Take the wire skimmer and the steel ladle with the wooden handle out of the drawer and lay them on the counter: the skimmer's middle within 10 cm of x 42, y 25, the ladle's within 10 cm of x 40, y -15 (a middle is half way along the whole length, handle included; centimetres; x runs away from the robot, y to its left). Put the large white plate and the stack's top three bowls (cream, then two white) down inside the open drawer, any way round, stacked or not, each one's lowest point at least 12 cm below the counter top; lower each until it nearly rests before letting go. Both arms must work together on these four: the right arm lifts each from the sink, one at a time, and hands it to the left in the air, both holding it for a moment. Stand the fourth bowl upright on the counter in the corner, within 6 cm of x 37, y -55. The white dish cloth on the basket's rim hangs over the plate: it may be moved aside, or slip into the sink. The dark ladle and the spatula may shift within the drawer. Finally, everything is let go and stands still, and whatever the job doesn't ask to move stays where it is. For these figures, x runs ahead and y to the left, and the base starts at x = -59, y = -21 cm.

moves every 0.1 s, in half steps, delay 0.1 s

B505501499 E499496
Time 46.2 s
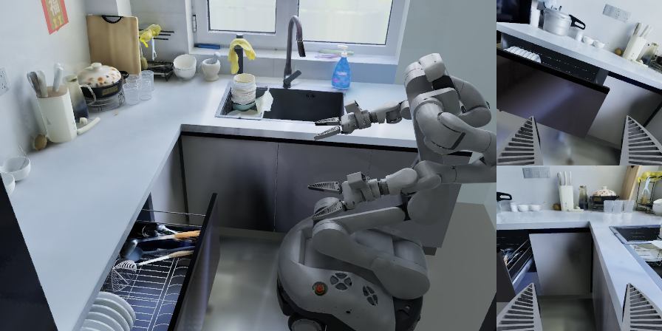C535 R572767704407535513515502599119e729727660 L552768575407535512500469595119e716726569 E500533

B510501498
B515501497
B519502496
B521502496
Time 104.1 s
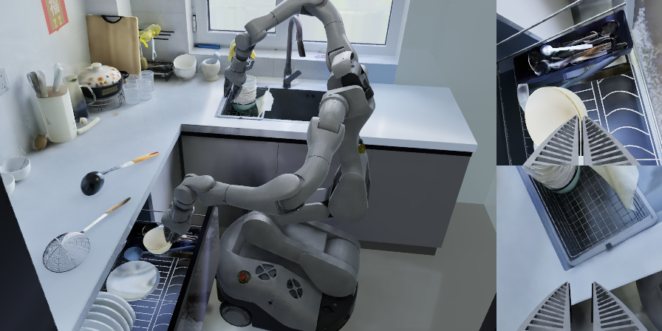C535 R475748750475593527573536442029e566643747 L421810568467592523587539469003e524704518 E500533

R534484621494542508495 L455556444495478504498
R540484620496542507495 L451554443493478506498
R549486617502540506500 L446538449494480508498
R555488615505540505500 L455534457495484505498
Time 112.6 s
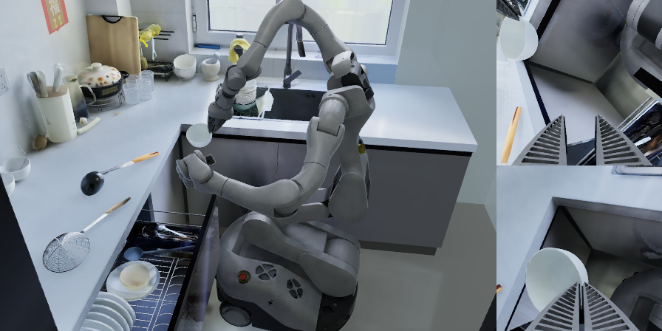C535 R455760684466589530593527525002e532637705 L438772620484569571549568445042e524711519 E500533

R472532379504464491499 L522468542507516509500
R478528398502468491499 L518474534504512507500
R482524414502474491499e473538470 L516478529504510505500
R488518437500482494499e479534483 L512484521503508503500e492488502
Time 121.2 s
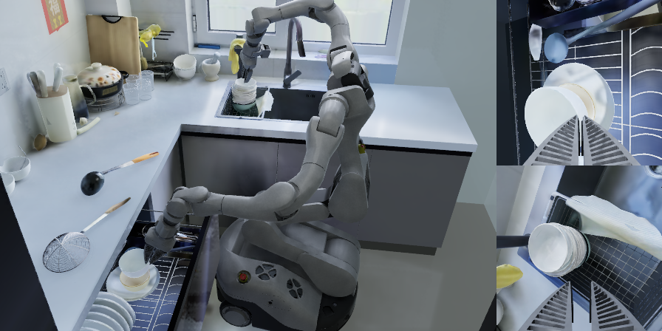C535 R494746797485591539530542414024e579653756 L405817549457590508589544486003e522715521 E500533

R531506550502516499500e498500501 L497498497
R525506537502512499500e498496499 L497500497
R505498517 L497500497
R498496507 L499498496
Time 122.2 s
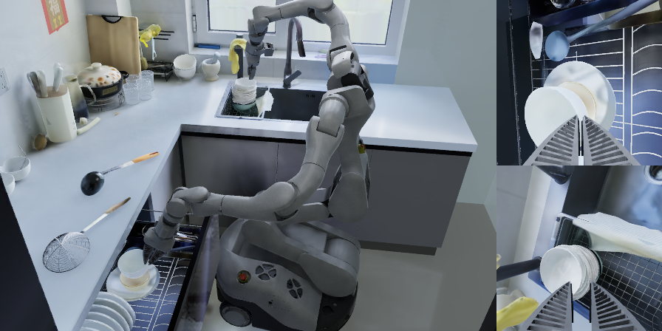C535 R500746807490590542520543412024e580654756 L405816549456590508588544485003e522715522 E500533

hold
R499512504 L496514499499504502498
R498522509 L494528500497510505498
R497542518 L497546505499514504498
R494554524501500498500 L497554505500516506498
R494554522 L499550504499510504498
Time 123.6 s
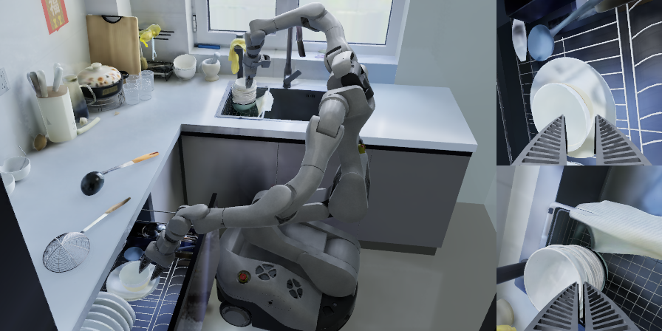C535 R497764814490590542521543412004e575664759 L402831548452587510584549476041e520720524 E500533

R504502501 L504504505
L503504503
hold
L506492500
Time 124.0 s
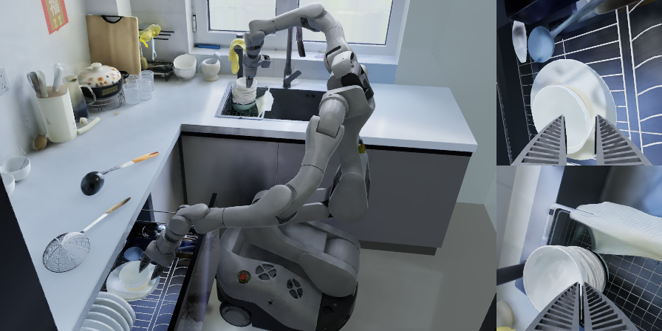C535 R497764815491590543520544412002e575664759 L403831548452587510584549476042e521720524 E500533

L512480499
L520466490
L528462488
L530462488
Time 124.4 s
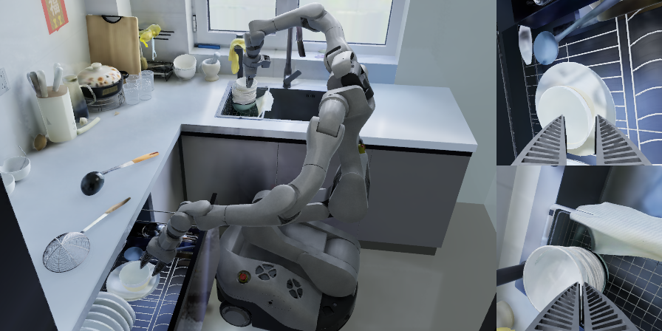C535 R497764814491590543520544412002e575664759 L405825549452587511584549476042e523717522 E500533

L530466488
L524474489
L520484490e520496490
L512492492e513506494
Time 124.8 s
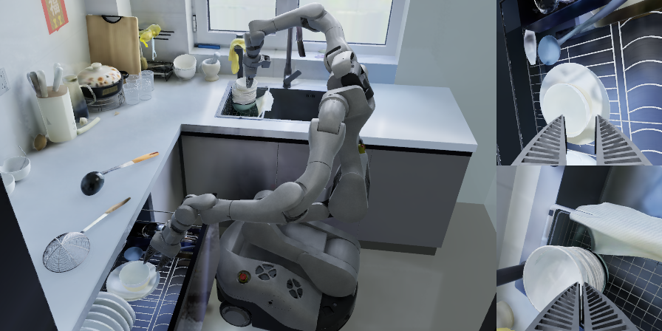C535 R497765814491590543520544412002e575664759 L408818547452587511584549476042e527712518 E500533

L513508501
L505506503
hold
hold
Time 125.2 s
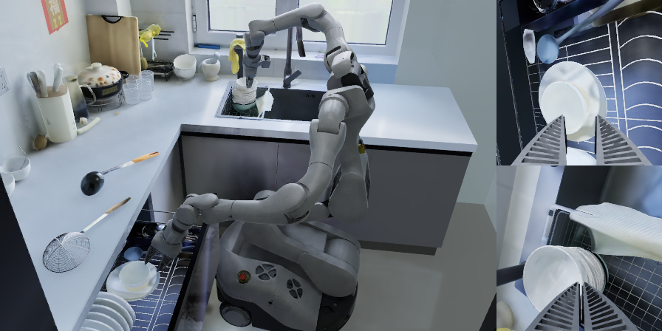C535 R497765814491590543520544412002e575664759 L410818547452587510584549476042e529713517 E500533

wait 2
R502486499 L502496506502502499500
R501472498 L503494512501504498500
R498448501 L507486519503504497500
R497430503 L507478525505506496500
R495426504 L512474534507508496500e506508498
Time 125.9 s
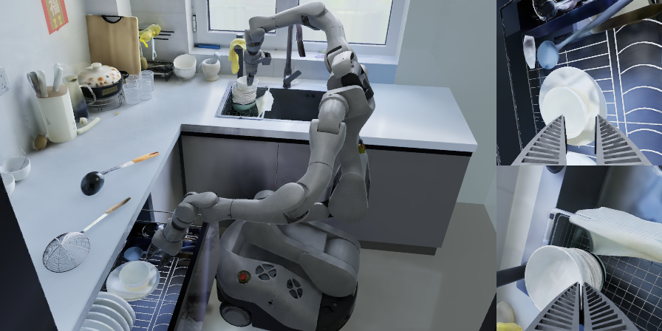C535 R498759813492591541520542411002e575661758 L411817550454588513584548475042e528712517 E500533

R494428500 L512470542509508495500e506512500
R487444483504492501499 L520478550510510493500
R481458470504488501499 L519472553510510493500
R473476439506478498499 L512464551511510495500
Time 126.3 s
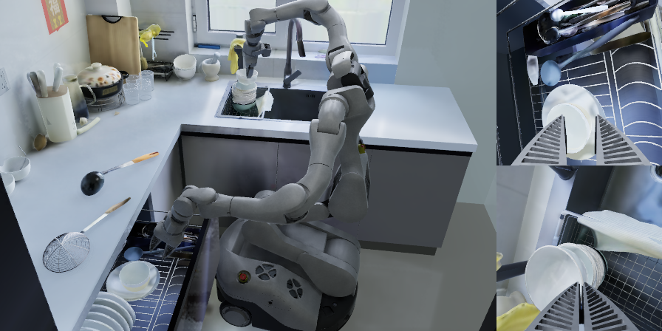C535 R497748810491590542522543412002e576655756 L414811558459589521585546473042e529713517 E500533

R461484413507470496499 L512462551511512495500
R449488394507464494499 L514462548509512495500
R450490389509464493499 L511462547509510495500
R449494385509462493499 L512464549510512497500
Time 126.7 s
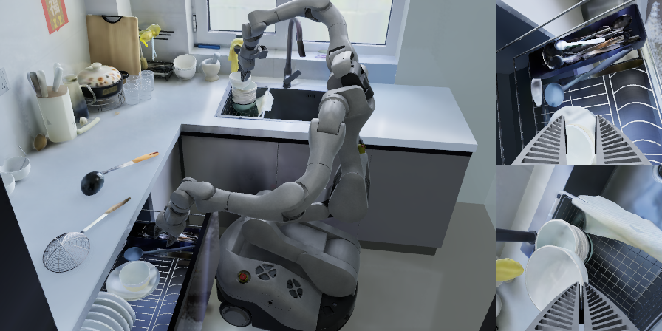C535 R488746788485589543543545422002e573650753 L418804569466589531585544469042e528712517 E500533

R454498386509462493499e463450465 L512464551510512499500
R453500384509460493499e458444456 L515466552510512499500
R447496386510458493499 L515464554510514499500
R448500380509458493499 L517462560511518501500e494484500
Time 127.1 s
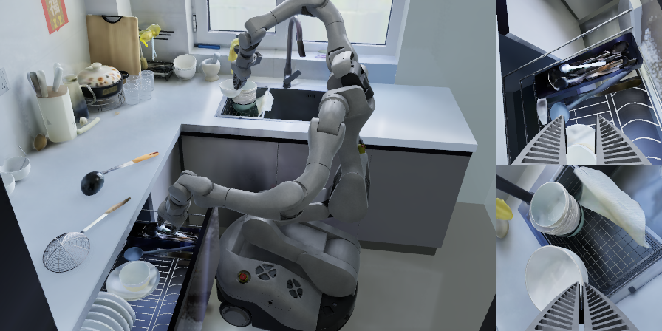C535 R481747768480588542562545436002e567643748 L420798577469587539583545465042e527711517 E500533

R455514378506460490499 L520458565513518503500e496482499
R462520378506460490499e446464442 L517454562512520507500
R462524380507458490499e445466437 L518456565513522509500
R460522378507456490499 L521456569513522511500
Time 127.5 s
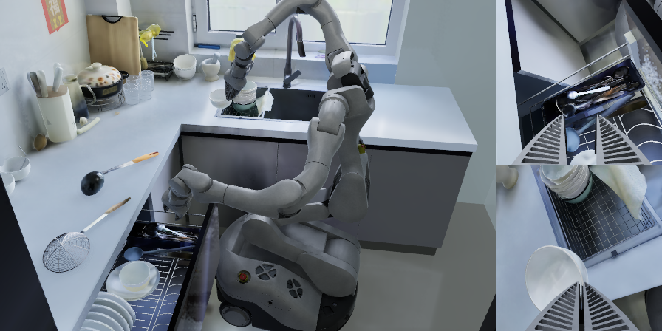C535 R473749744475588539580542457002e556637738 L425791590474583550576549458042e526710517 E500533

R462524378507456490499 L521456569513522511500
R463526377507458490499 L527462567511522509500
R463528375507458490499 L528458569511522509500
R462526378507458490499 L530456570511524511500
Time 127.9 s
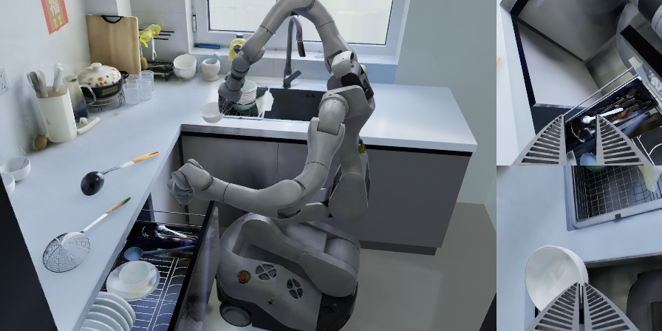C535 R466754719471589535591537483002e545635726 L429783603477577560566558452042e526710518 E500533

R462524378507458490499 L530456569511524511500
R463524375506458490499 L531456566511522509500e490492503
R463526375506458490499 L530456562511522509500e488490503
R463526375507458490499 L527458551507520510500
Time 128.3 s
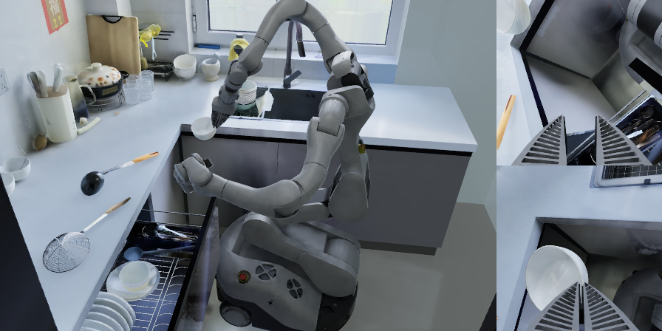C535 R459759692468590530595529514002e535637711 L437775618483570570552566446042e524711519 E500533

R462526373507458490499 L524460549507518510500
R466524379506460490499 L525466545507516509500
R471524388506462490499 L522470540506514507500
R476520407504468493499 L517476531504512505500
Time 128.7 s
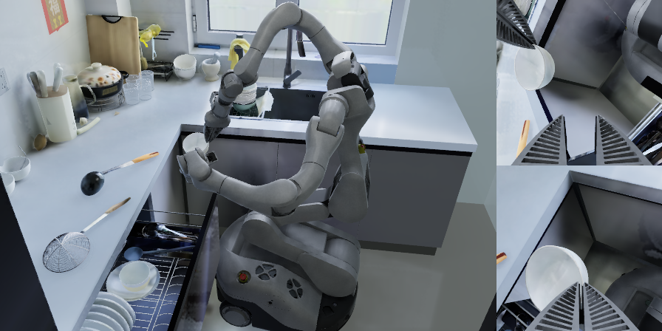C535 R453763672467591526590522537002e528641699 L441769625486567573543571443042e523711520 E500533

R480516421503474495499e477532471 L514480527504510505500
R484510444503482495499e481528485 L510484520503506503500e494486500
R490508463501488496499 L508488514503506503500e496484499
R494504479500492500499 L501488504
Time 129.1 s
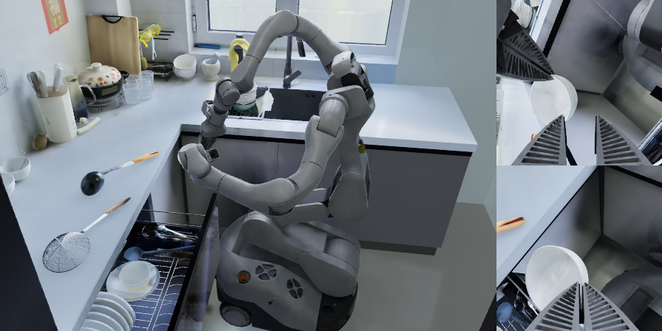C535 R449766659467592523585517550002e524646693 L444766630489565575537573442042e521711520 E500533

R497500488 L501494502
R496498495
R495498497
R495498497
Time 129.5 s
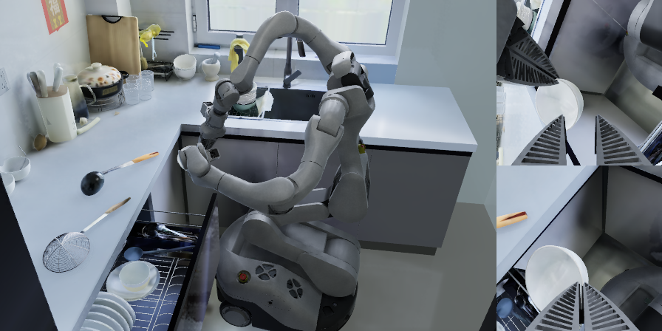C535 R449767657467592522584517552002e524646693 L444765630489565576536573442042e521710520 E500533

R497498497
hold
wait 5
L494504510498504501500
L489510520496508499500
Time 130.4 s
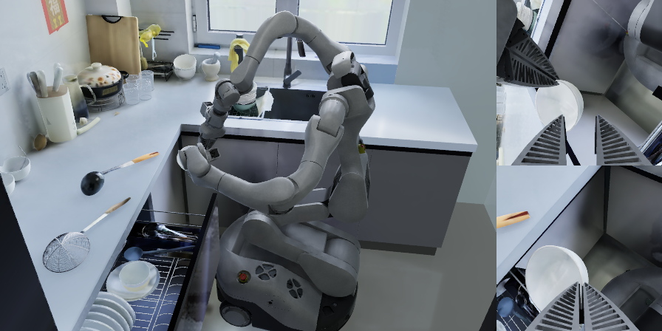C535 R449767657467592522583518553002e524646693 L444766630490565576536573442042e520710521 E500533

L478510527494512502500
L474508532495514504500e446498538
L477506536497510505500e453488534
L473498528500506506500
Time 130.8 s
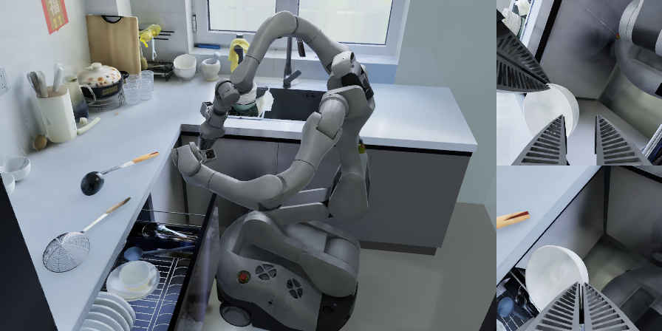C535 R449767657466592522583518553002e524646693 L442771636497568573530570436042e511713528 E500533

L483510530499506502500
L490520532
L494518529e480492516
L496516524e484488511
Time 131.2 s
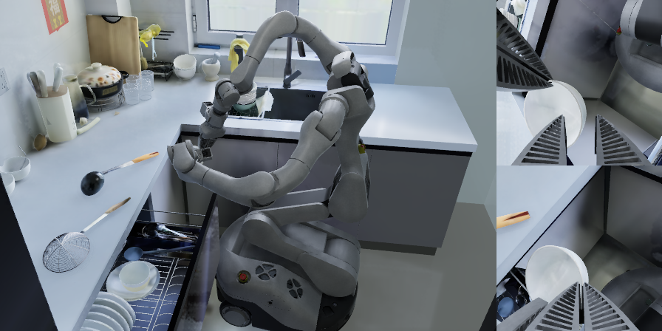C535 R449767657466592522583518553002e524646693 L441774642499568573528570434042e507713532 E500533

L485502506499498502460
L490500501499500502460
L494502500500500500479
L496498501
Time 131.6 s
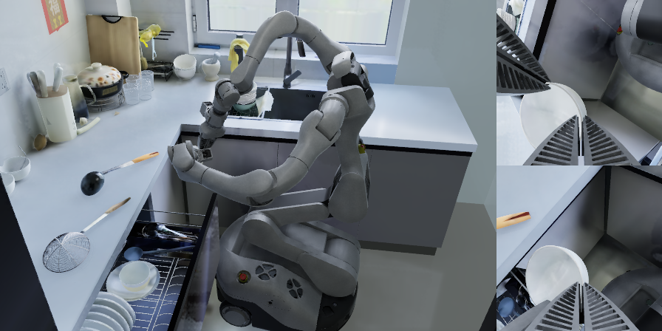C535 R448766657466591522583518553002e524646693 L440776643499569573527570434004e506712533 E500533

L496498501
L496498501
L496498501
L496498501
L496498501
L496498501
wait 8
R502502499499500498540
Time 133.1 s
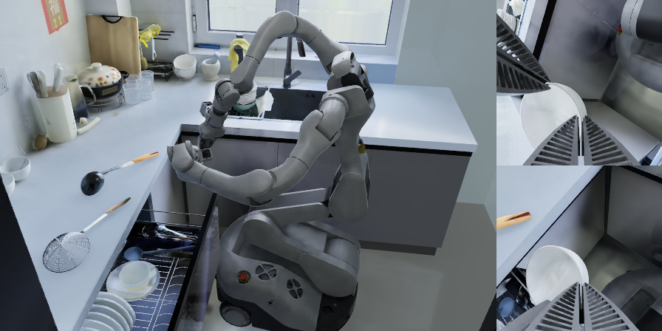C535 R448766657466591522583518553002e524646693 L440775643499569573527570434004e505712533 E500533

R502502499499500498540
R502500501501500498528
R501500504502502499506
hold
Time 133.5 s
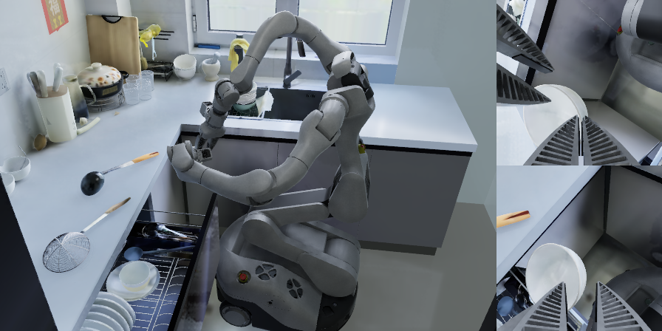C535 R449766656467592522583517553041e524646692 L440775643499568573527570434003e505712533 E500533

hold
hold
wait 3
R507488496
R512474492
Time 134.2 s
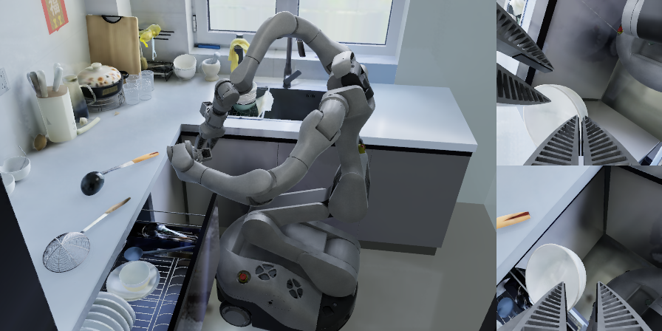C535 R449766656467592523583517553042e524646692 L440775643499568573527570434003e505712533 E500533

R520452497498502501500 L503506487498494499498
R524438506498504501500 L506510476495490497498
R524446533497514503488 L513524444491482496498e539468454
R521460554495520505488 L518532422488476493498e553458444
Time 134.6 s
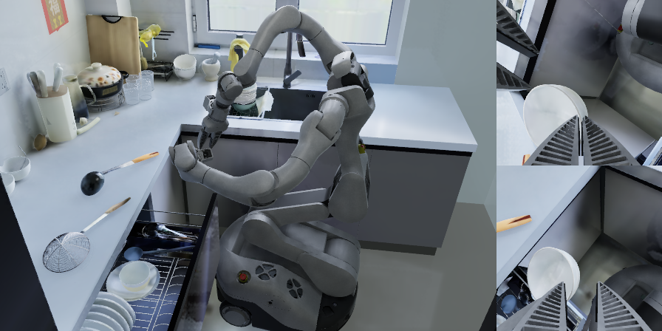C535 R453758657468592522585518550038e528641694 L440776641496570572531569435003e508710530 E500533

R521474588492530508495 L518546395483470490498
R523480612488538510500 L522554386482468486498
R527484632488542508500 L520558386481470485498
R529484633488542510500 L513554390481472485498
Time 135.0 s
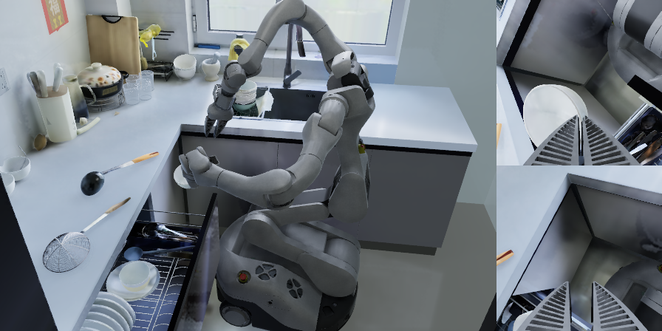C535 R458754675468592524593524529029e534636706 L443783622487576563549560437003e519700520 E500533

R529484633488544510500 L504550395483472484498e533482484
R530482631486544510500 L498550397482474482498e524502489
R528482629486544510500 L507574400483474478498
R530484631486546510500 L486558406486472485498
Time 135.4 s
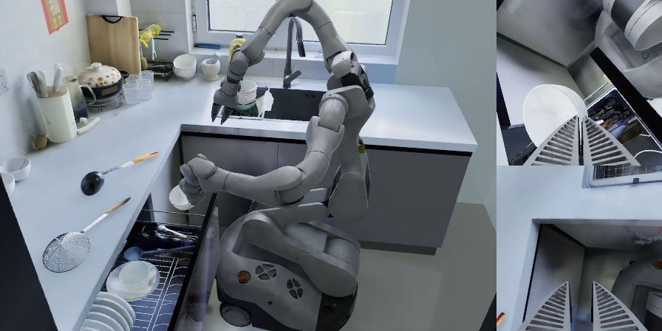C535 R464752702470592525595531497029e543635724 L442791602485584551567547443003e525695517 E500533

R530484629486544510500 L465544412485470492498
R530484629486544510500 L458542416486470496498e510538497
R527482627486544510500 L448536425486470502498e512550497
R526482628486544510500 L460554432487470499498
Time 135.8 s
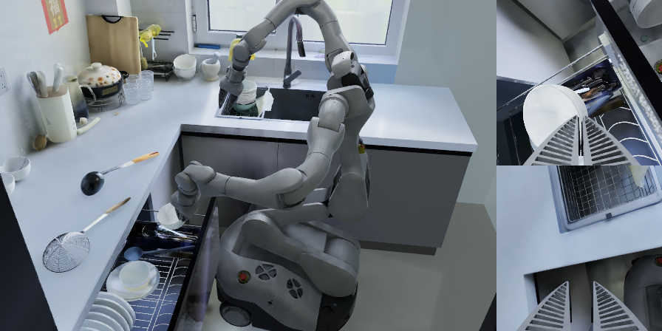C535 R470750728473593526587535465029e556638739 L433798585478589539579540454003e526698516 E500533

R526480628486544510500 L454544434488472503498
R526480628487546512500 L442530433490472507498
R524482622487548514500 L441526429490472507498e498542507
R524488616488552516500 L441522429490474507498e496546509
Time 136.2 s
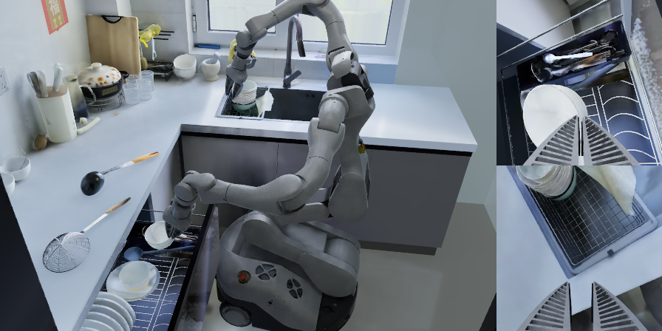C535 R476748755475593526568536436029e569644749 L422807571469591526586539468003e526704517 E500533

R523494597489554520523 L448528432491476507498
R523498581491554521523 L447524430491476507498
R520502563493550521513 L449514435491480507498
R517506553495548520500 L455508444493482506498
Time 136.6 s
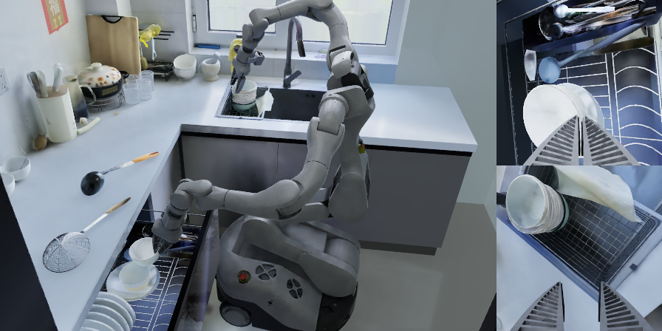C535 R481747773473592530535538414050e576652755 L412812556461591514589541480003e524711519 E500533

R518508549495550520500e528520511 L466504460495488505498
R516506550496552522500e532516510 L475504472495492505498
R507496554497552526500 L487500485
R508498552495552526500 L496500493
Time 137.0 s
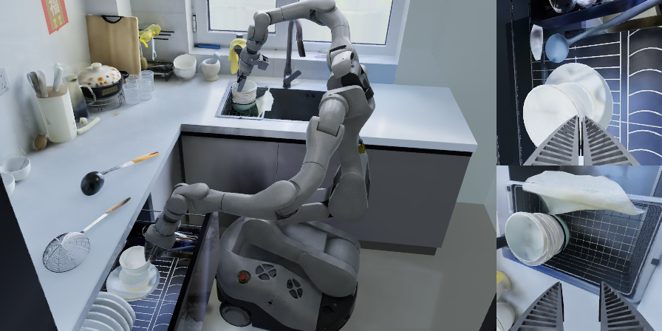C535 R486749785473589538492537408051e582659758 L406814549457590508589543486003e522713520 E500533

R508500552497552526500 L497500497
R508498552497552526500e529562515
R510500549494552524500e527570513
R514514544492552523500
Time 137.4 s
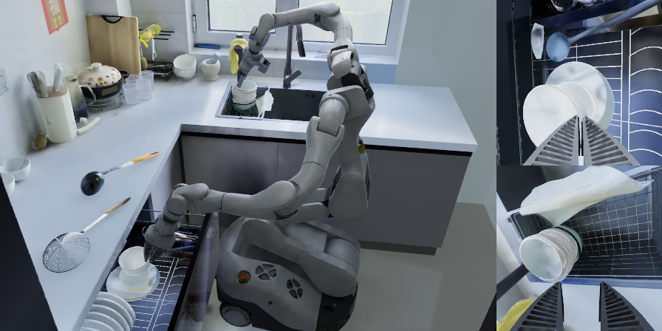C535 R489749796475585546453531417051e588667760 L406814549457590507589543486003e522713521 E500533

R515512548494552524500
R518512549496554524500
R514508544494552524500
R515508546494552523500
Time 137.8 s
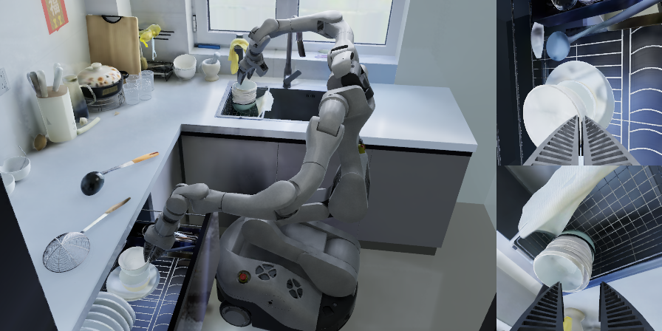C535 R492751805479583552425520437051e591675761 L406814548457590507589544486003e522713521 E500533

R519512545493550521500e502504499
R517508547496550522500e498496501
R511500540499542519500
R510498535500534515500
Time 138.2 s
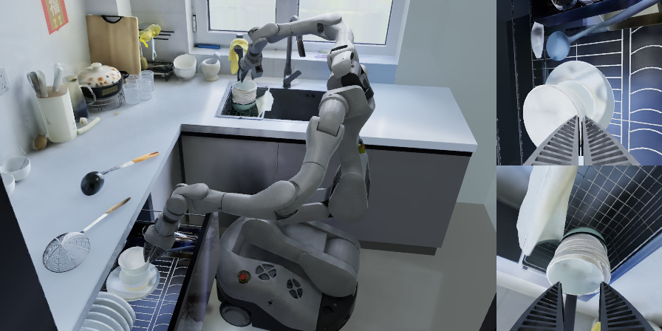C535 R496753813485582555406506466052e592677761 L406814548457590507589544486003e522713521 E500533

R508502523498522509500
R504502515500516506500
R500500508499508504500e496484499
R501500504e498484499
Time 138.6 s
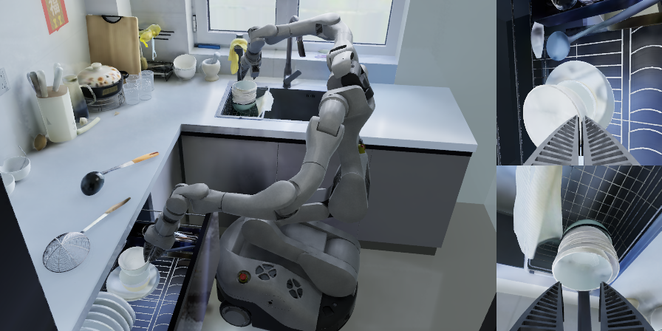C535 R497754817489582556402500480052e591677761 L406814548457590507589544486003e522713521 E500533

R497490505
R495492504
R497496503
R496496501
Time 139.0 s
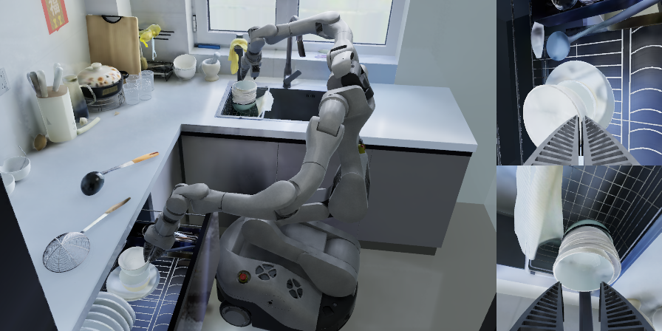C535 R497754817489582556402500480052e591675761 L406814548457590507589544486003e522713521 E500533

hold
hold
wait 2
R496510507 L498512501501502502498
R494520514 L496526501499504504498
